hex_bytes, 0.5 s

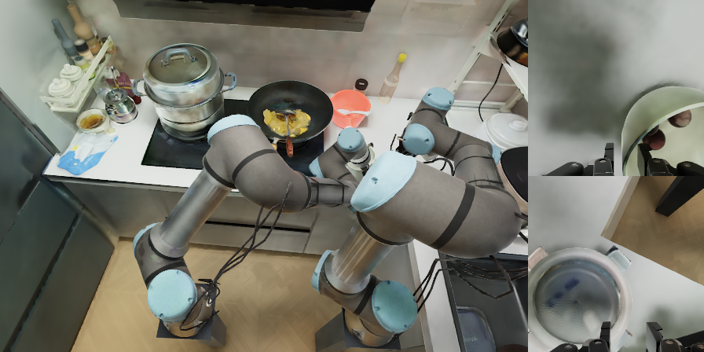R 480 883 627, 0 100 0, -94 0 -35, 35. L 408 980 689, 45 85 28, -20 -21 96, 25. Camera 1031, 1 84 55, 100 -1 0

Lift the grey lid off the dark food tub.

8008008008008008009B97FB8046B67FA7FA7FC9B7
